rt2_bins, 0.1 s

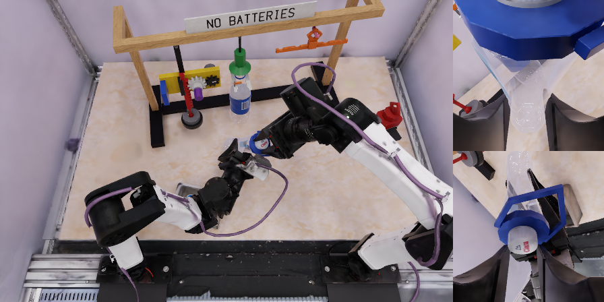R 244 -45 276, 40 39 -83, -64 -52 -56, 29. L 296 6 178, 92 -39 10, -28 -79 -55, 33. Camera -157 16 960, 49 4 -87, 1 -100 -4

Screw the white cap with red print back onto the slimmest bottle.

0 128 128 128 131 129 126 255 128 128 128 128 128 128 255
